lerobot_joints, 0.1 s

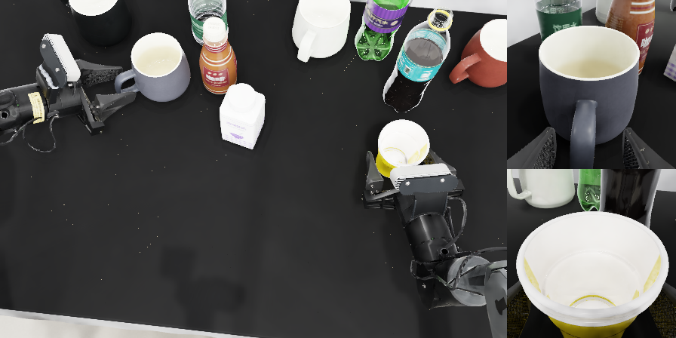R joints 11 104 -17 1 -62 -1, 362 -229 52, 92 20 -33, 20 -98 -1, 81. L joints 11 117 -62 89 -58 -45, 449 212 58, 51 -76 -41, -82 -57 3, 46. Camera 21 -33 887, 34 3 -94, 8 -100 0
{"right_j1.pos": 11.1, "right_j2.pos": 103.7, "right_j3.pos": -17.4, "right_j4.pos": 0.7, "right_j5.pos": -62.4, "right_j6.pos": -0.6, "right_grip.pos": 81, "left_j1.pos": 11.1, "left_j2.pos": 116.7, "left_j3.pos": -62.4, "left_j4.pos": 89.2, "left_j5.pos": -57.7, "left_j6.pos": -44.7, "left_grip.pos": 46}

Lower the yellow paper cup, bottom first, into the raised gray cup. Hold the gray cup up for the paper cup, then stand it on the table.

{"right_j1.pos": 11.3, "right_j2.pos": 103.7, "right_j3.pos": -18.2, "right_j4.pos": 1.3, "right_j5.pos": -62.7, "right_j6.pos": -0.9, "right_grip.pos": 80, "left_j1.pos": 10.7, "left_j2.pos": 116.7, "left_j3.pos": -62.4, "left_j4.pos": 88.1, "left_j5.pos": -56.7, "left_j6.pos": -43.5, "left_grip.pos": 45}
